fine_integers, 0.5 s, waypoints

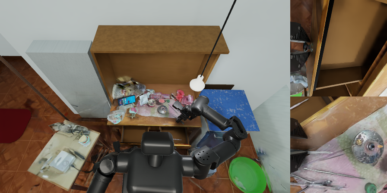R 411 -213 39, 14 19 -97, 81 -59 0, 27. L 189 147 -72, 49 -50 -71, 0 -82 58, 20. Camera -128 31 1230, 54 3 -84, 3 -100 -2
41057,-21345,3919,-26913,-13597,-3240,2707,18875,14677,-7182,24569,2076,6495,1956

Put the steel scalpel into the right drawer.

42451,-21940,3685,-27184,-13284,-3156,2798,18880,14676,-7185,24569,2086,6489,565
